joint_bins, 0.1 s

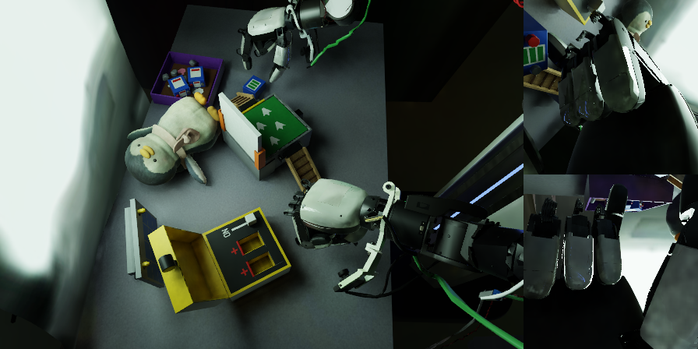R joints -42 -59 57 -98 -56 84, 474 -233 51, 42 66 -62, -84 54 0, 55, tips 40 112 71, 44 32 77, 24 75 5, 38 73 -10, 51 70 -25. L joints 56 -41 35 -37 -42 109, 363 196 93, -4 -30 -95, 89 -44 10, 25, tips 35 -94 74, 37 -43 77, 22 -73 12, 37 -72 -1, 51 -71 -14. Camera 461 380 678, 1 -46 -89, -100 -2 0

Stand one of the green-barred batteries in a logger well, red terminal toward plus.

128 128 128 128 128 128 159 128 128 128 128 128 128 128 128 128 128 128 128 128 128 128 134 130 137 157 120 107 0 128 128 128 128 128 128 128 128 128 128 128 128 128 128 128
